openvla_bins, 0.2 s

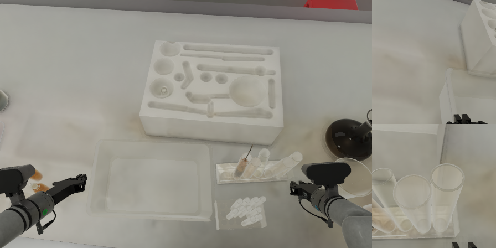R 342 186 787, 0 -3 100, 100 -5 0, 17. L -291 151 718, 22 -19 96, 97 -8 -24, 5. Camera 860, -2 -44 -90

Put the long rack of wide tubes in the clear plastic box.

129 124 151 129 129 128 66 128 128 128 128 128 128 18
